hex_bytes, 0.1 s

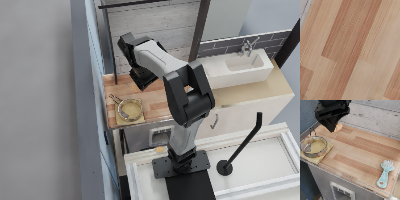R -30 810 552, 21 94 28, 55 12 -83, 24. Camera 903, 1 85 52, 100 -1 0

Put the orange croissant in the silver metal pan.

800800800800800800FFF
